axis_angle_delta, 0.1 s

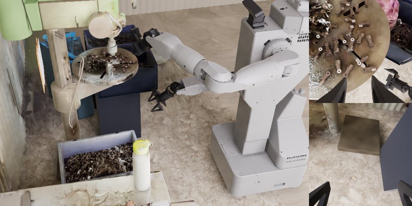R 600 -279 -391, 79 -7 -61, 2 -99 14, 90. L 710 -154 105, 37 -60 -71, -85 -53 0, 33. Base. Camera 1009 1763 1239, -16 -77 -61, -98 21 0

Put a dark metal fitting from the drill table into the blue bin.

right position: 0.0 0.0 0.0; gripper: 8.9
left position: 0.5 -1.4 0.0; rotation: 0.27 0.96 0.07 0.9; gripper: 3.3
base: 0.0 0.0 0.0
